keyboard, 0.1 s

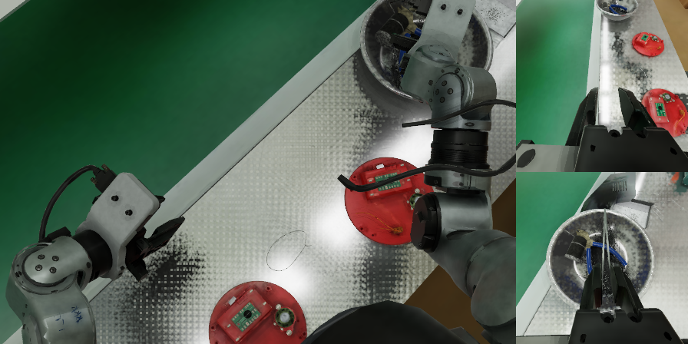R 240 667 405, 26 72 65, 93 0 -38, 10. L -106 613 156, 56 63 54, 69 0 -72, 29. Camera 729, 0 95 32, 100 0 0

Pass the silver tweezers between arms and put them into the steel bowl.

R> d1 f1 w1 e1 x10 L> s1 x1
